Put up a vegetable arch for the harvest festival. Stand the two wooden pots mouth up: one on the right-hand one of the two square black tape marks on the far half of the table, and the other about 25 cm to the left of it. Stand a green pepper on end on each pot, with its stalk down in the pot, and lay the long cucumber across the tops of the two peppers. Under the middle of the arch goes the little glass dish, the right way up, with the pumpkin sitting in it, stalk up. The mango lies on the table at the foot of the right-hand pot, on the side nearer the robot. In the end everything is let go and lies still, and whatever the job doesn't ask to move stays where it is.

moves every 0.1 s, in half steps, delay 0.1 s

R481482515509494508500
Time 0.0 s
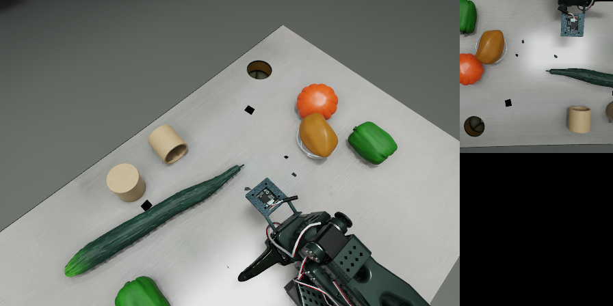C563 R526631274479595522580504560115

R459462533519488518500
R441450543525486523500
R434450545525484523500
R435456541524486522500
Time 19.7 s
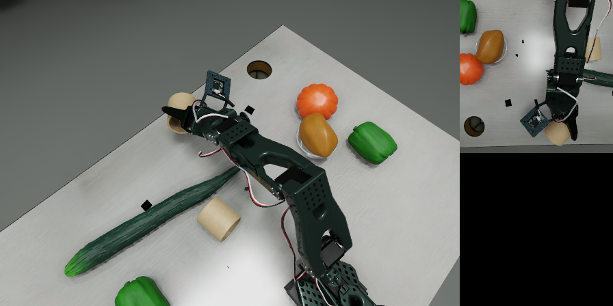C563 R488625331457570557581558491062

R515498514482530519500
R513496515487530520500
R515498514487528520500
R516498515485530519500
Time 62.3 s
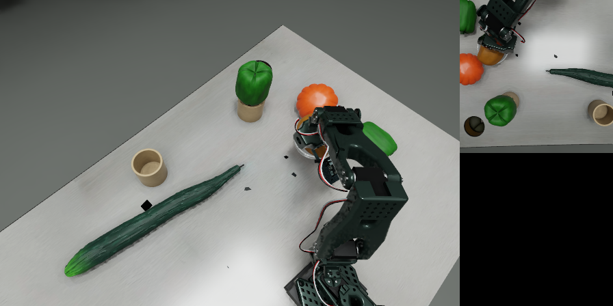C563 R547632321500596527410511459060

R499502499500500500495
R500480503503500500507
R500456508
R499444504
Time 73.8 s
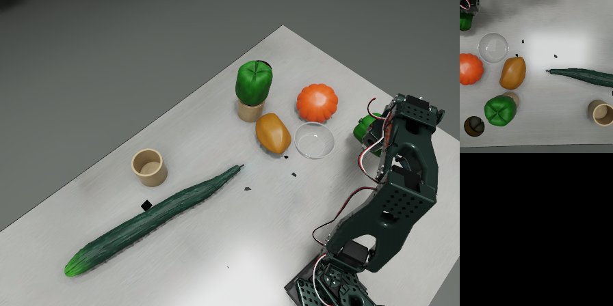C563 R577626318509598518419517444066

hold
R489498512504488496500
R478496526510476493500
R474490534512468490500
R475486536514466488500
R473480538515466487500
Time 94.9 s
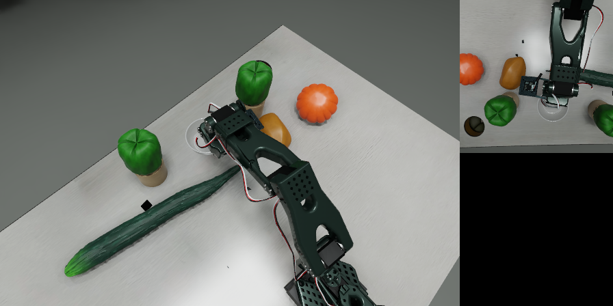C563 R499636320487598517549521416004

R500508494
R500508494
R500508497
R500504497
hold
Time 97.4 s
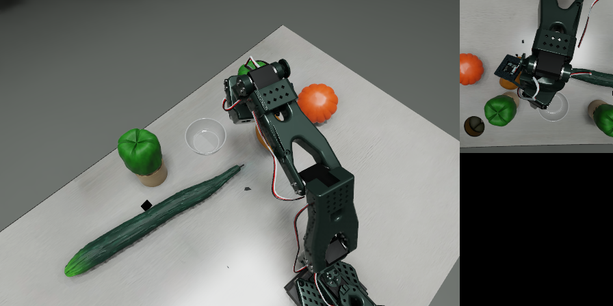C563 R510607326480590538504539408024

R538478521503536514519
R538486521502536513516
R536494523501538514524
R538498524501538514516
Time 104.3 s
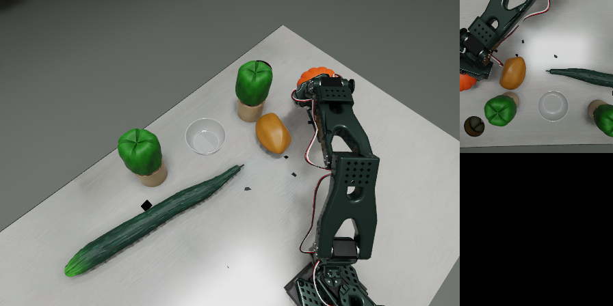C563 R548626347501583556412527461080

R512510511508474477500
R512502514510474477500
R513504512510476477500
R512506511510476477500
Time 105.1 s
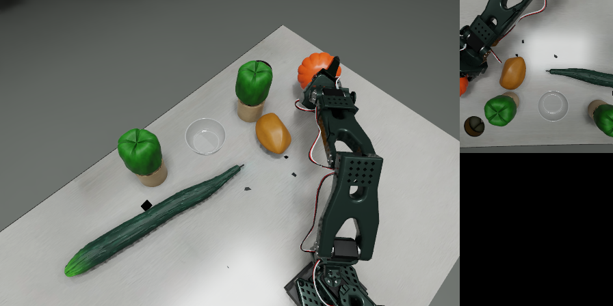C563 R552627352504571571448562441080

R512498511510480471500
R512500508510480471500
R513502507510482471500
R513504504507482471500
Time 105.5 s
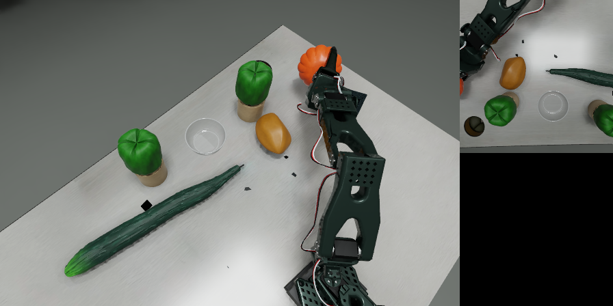C563 R554624355506561579472577442080

R513502504509484470500
R510502504509484470500
R511502502507484469500
R513502501507484469500
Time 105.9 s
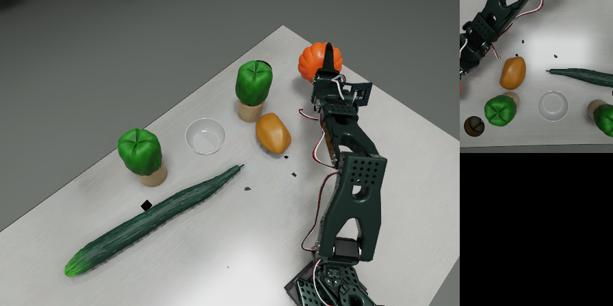C563 R555623357509553584499585447080

R513502501509486467500
R511504500507486466500
R511504500506488467500
R513502501506490467500
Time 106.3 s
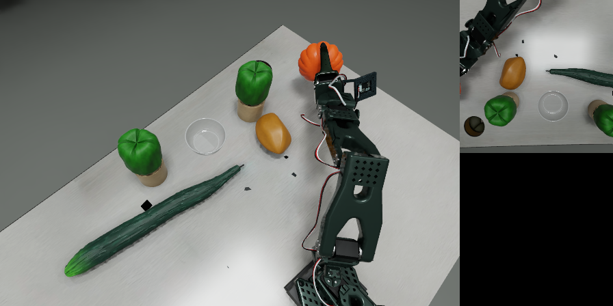C563 R557623357511544589526585455080

R511502500507490466500
R513502498507490466500
R511502497506492464500
R513502495506492467500
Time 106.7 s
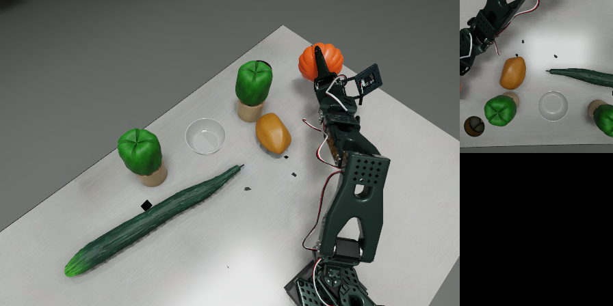C563 R559621358514534593551578464080

R511504494506494467500
R511504494506494464500
R511504494504494463500
R511504494504496463500
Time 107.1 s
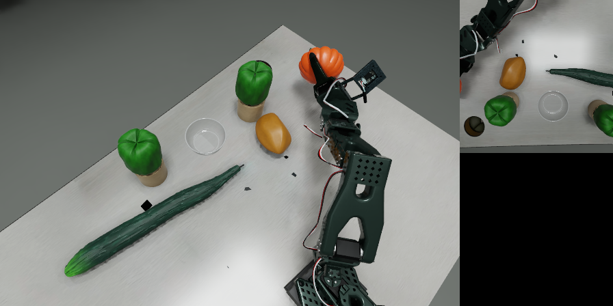C563 R561620357517524596572563471080

R512504492506496464500
R511504491504498466500
R511504491503498465500
R511504491504500463500
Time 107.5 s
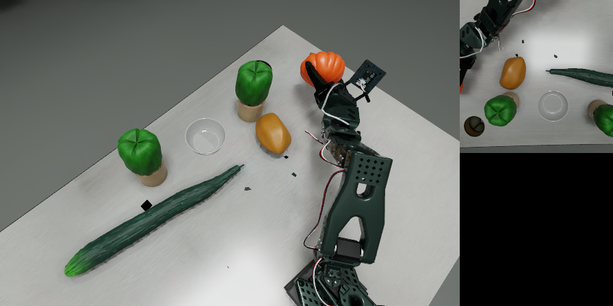C563 R563620356519514597587543476080

R509508490504500463500
R509510490503502465500
R511510491503502465500
R511508491506504464500
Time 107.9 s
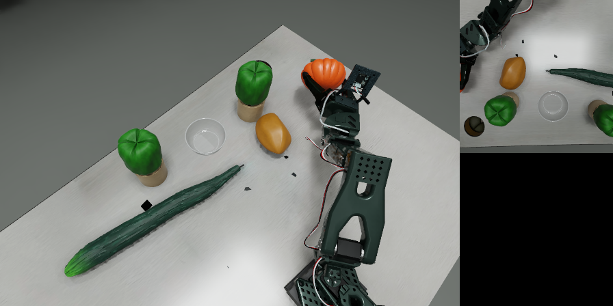C563 R564620354521504598596518478080

R510518493505504472500
R507526493504502481500
R507522495502502486500
R507510498501502490500
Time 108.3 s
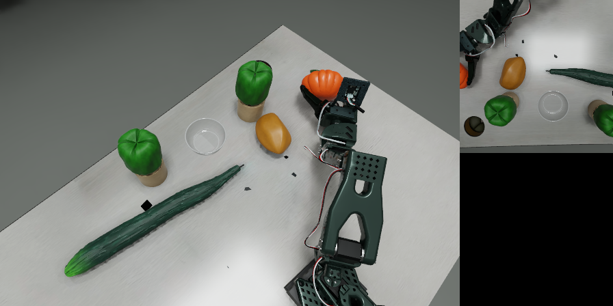C563 R565625352523500597597503477080

R504508498
R504512498
R504516498
R504512498
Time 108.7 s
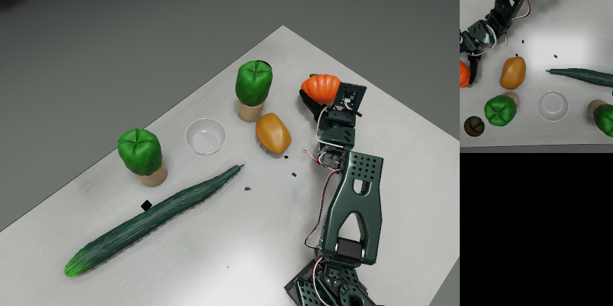C563 R565628352523499597597502477080

R503512500
R503508500
R501504499500500497519
R501504499500500497519
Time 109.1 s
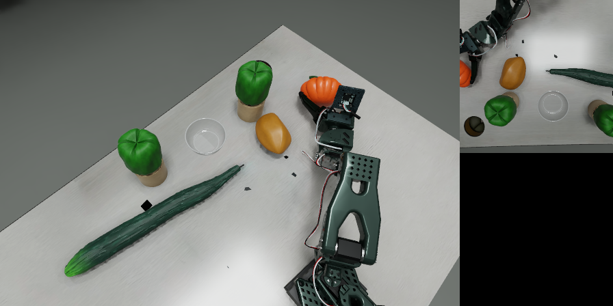C563 R565629352523498597597502477085

R501504499500500500514
R501504499
hold
hold
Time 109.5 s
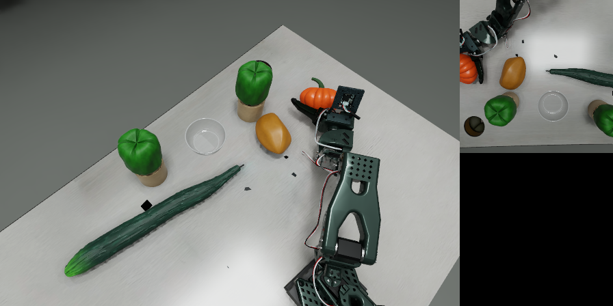C563 R565629352523498597597502477099

hold
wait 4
R507502498499502499500
R514500497499504499500
R508478483
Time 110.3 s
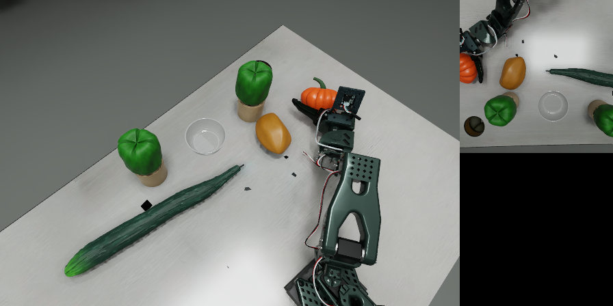C563 R567629352525498597597501475099

R497456470501502499500
R493446458494502500500
R492450447486502503500
R495474455476502502500
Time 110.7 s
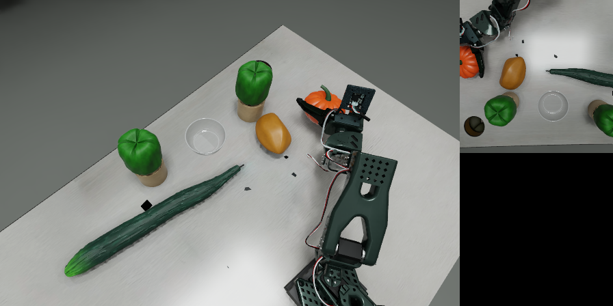C563 R566619344526501597597501474099

R499500469468502503500
R498510473468502506500
R499506475476502505500
R498506476480500504500
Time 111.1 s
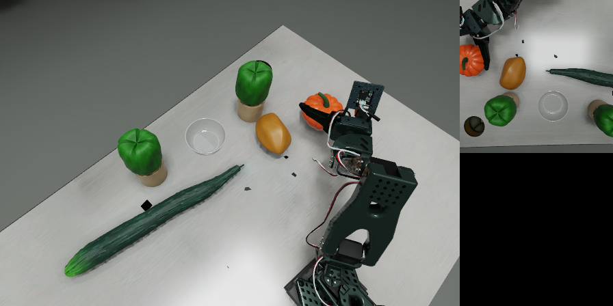C563 R566619338527520594596498473099

R498506485485500502500
R498508490487500502500
R498514487487500502500
R498514487486500501500
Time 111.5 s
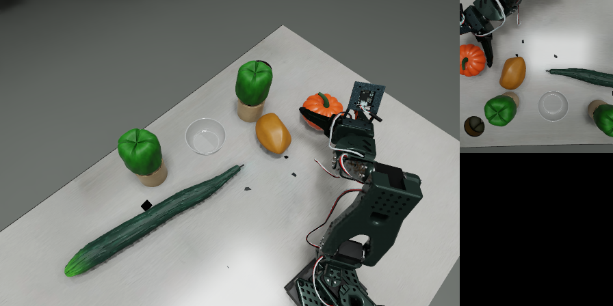C563 R566620336526528592596497473099

R499514486485500502500
R500510489490500502500
R500506494
R498504496
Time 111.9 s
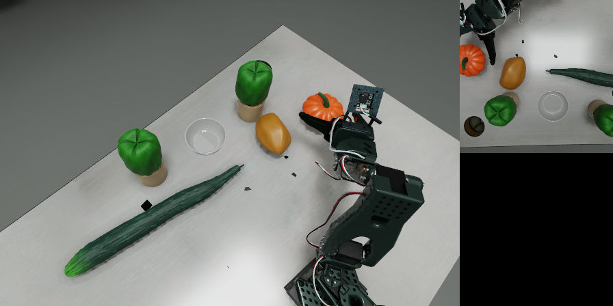C563 R566621334526534590596496473099

R500504497
R499504499
R497502497
hold
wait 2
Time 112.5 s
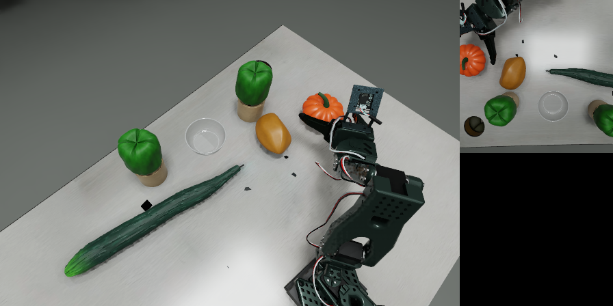C563 R566622334526534590596496473099

hold
R498522514
R497544530500496500500
R498548531
R500538527
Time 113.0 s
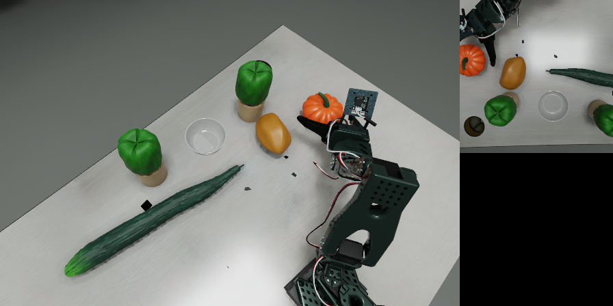C563 R566629337526537589596496474099

R499528521
R499520516
R498508511504498498495
R497500506503498500495
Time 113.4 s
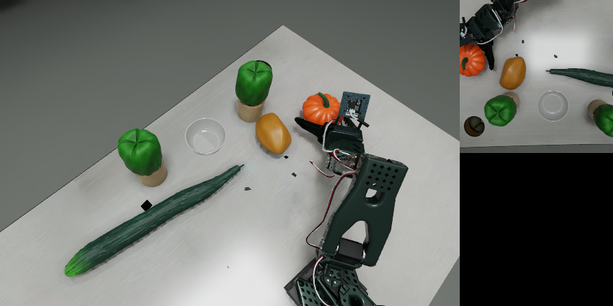C563 R567635340526537589596496474098

R496496504503498500492
R496496504503498500492
R497498503503498500492
R496496504503498500492
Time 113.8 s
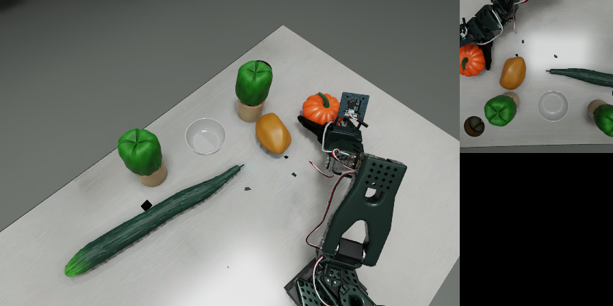C563 R567635340525537590597496474087

R497498503503500500492
R499500501503500500492
R500500500500500500492
R500498500500500500495
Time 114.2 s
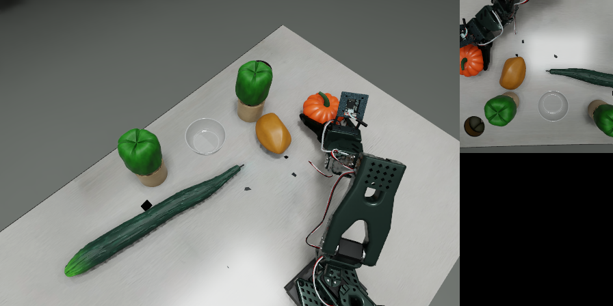C563 R566634340525535590597496475083

R500498500500500500495
R500484500500500500506
R500468500
R499450499
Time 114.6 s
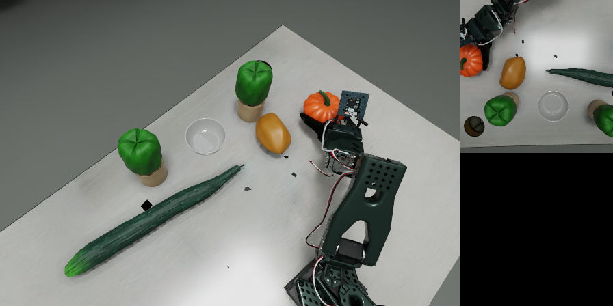C563 R566631341525534591597496475083

R498444496
R500464497
R500492497
R498506496
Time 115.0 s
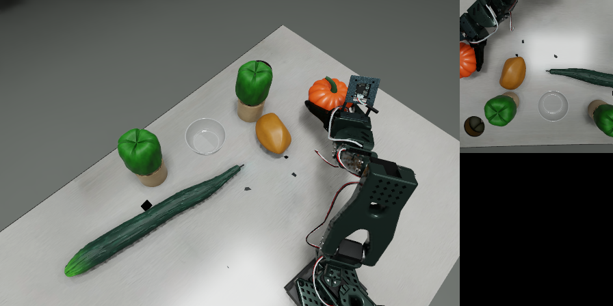C563 R566623341525534591597496475083

R500504497
hold
R500504497
hold
hold
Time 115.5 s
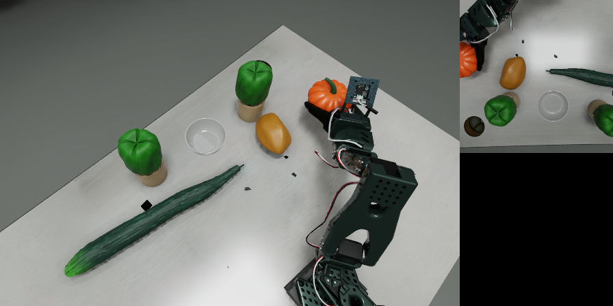C563 R566624340525534590597496475083

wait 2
R482466513500492500500
R464432530503486500500
R443406532508480500500
R434400524507478498500
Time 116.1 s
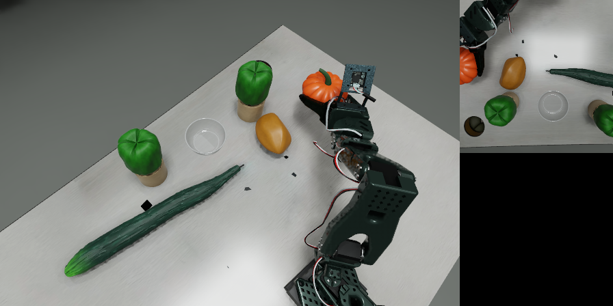C563 R560615344517537591598496483083

R427402509507476498500
R422406499508474500500
R415420489506472500500
R409428481506470500500
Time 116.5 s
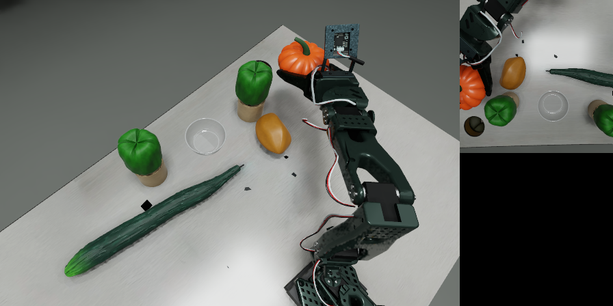C563 R543598344500536593600496502083

R416450479506472500500
R427470482506474500500
R431482483504476498500
R456484489506484500500
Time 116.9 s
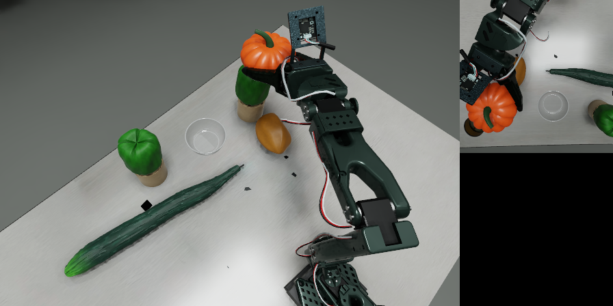C563 R527592340482535592598496521083

R457490488504484501500
R441496481503480500500
R428498475503474500500
R458498483503484500500
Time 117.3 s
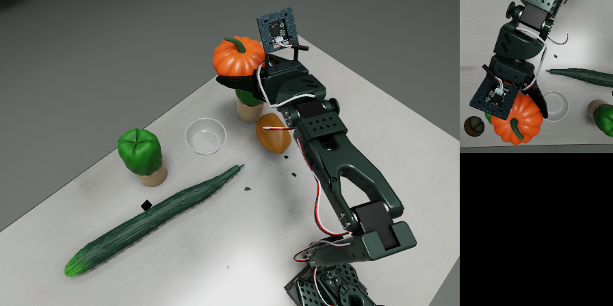C563 R515592336469535588594495535083

R463512487501486501500
R450526486501482501500
R440538483499478499500
R461528489499486499500
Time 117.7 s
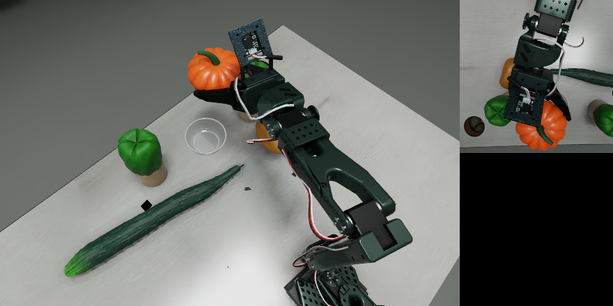C563 R506596333458534584589495546083

R477538495500492500500
R483558498
R483574495499494499500
R489546498
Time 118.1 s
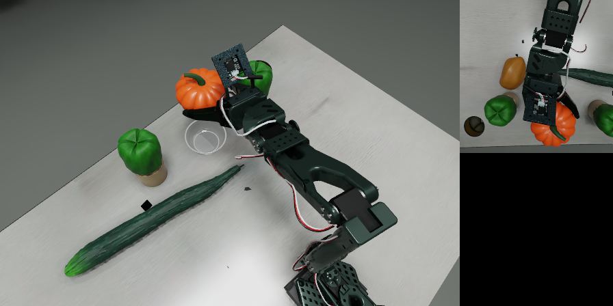C563 R502606332455534582587495550083

R496542496
R500556494
R501568490
R501544493
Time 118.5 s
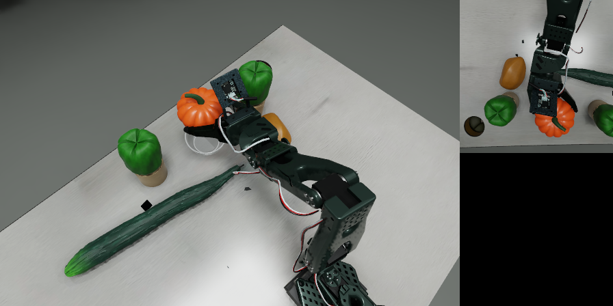C563 R501618331454535582586495550082

R501532496
R499530499
R500532497503500500500
R499522499
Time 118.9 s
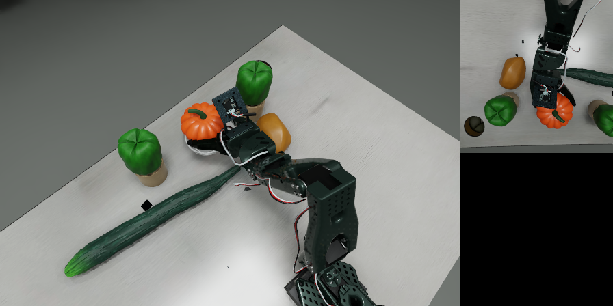C563 R502625330454535582586495550082

R499514499
R499510501
R497508503
R497510503
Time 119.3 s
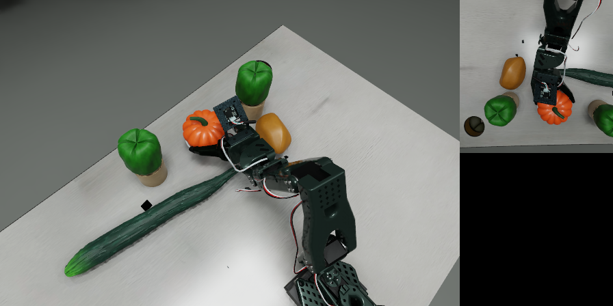C563 R502629329454536582586495550082

R497508503
R497508503
R499506501
hold
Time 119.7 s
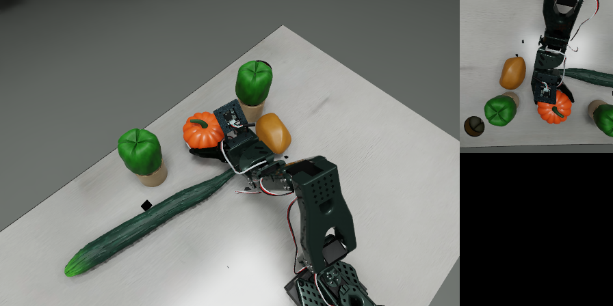C563 R502630330454534582586495550082

hold
hold
hold
hold
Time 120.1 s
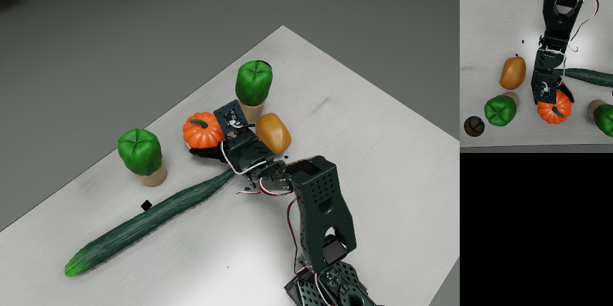C563 R502630330454533582586495550082

hold
R499500499501500501519
R499500499500500500519
R500498500500500500514
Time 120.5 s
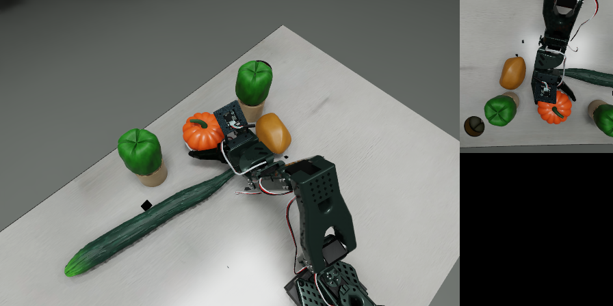C563 R502631330454533582586495550098

hold
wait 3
R509498505500504500500
R517498511500508500500
R517470494499504501500
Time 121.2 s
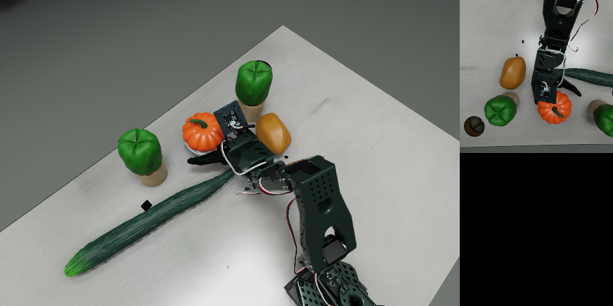C563 R502631330454533582586495550101

R515444475496500502500
R492434479485500511500
R471436490474500519500
R460440496471500522500
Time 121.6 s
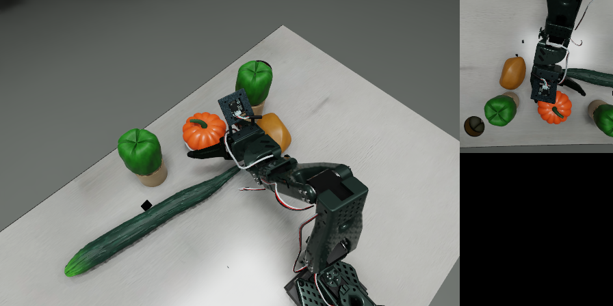C563 R502619326453540579587506549101

R457444499471502522500
R459452495471504520500
R460452490471504520500
R464454483470506518500
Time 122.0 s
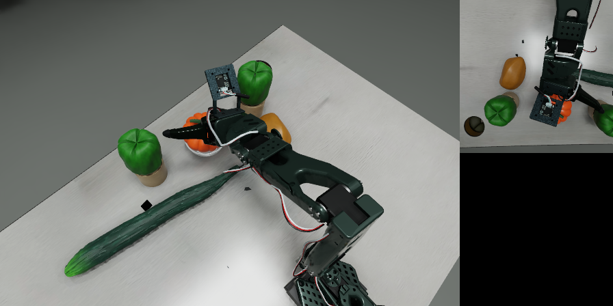C563 R493610325449552569586529541101

R467454480470508518500
R468462476468508517500
R472474474468510514500
R473478470467510513495
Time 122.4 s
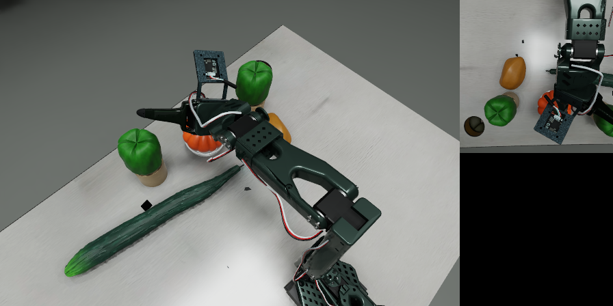C563 R487602320447560559584548526101

R473480467467512513495
R475480466468512514493
R476484464468514511493
R476490464468514511493
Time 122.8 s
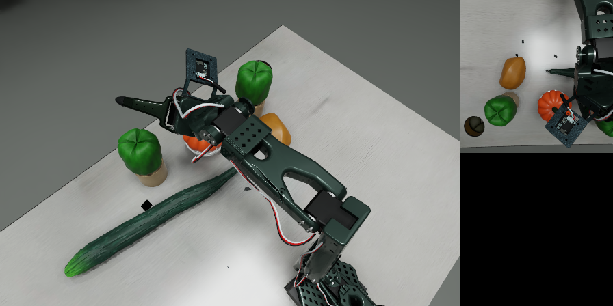C563 R482598313446569548580560504093

R477492463468516511493
R481496461468516508493
R481496461469518507493
R483498460469518507493
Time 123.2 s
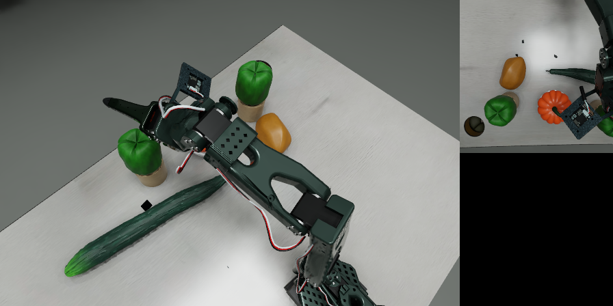C563 R477597304447576537575563478084

R484500458469520507493
R488502457469520504493
R491504456470520503493
R494506456469522501493
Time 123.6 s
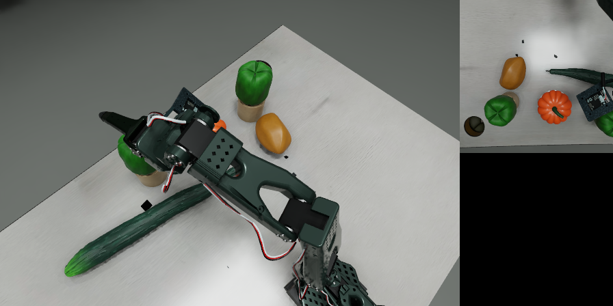C563 R475597295449581527567558454074

R495508455469522498493
R497514456472522495493
R498522458471522493493
R500542462472520483493
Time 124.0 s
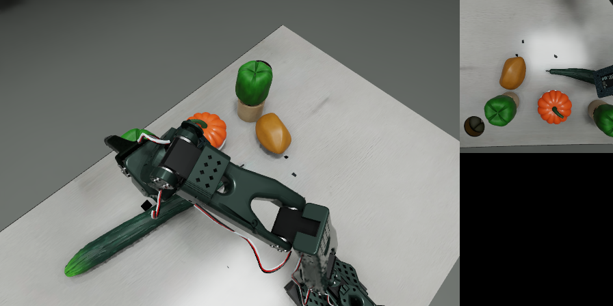C563 R474600286455587518558544431065

R503560467476520475493
R502568477482514475495
R504566484486508476500
R504560490489508479500
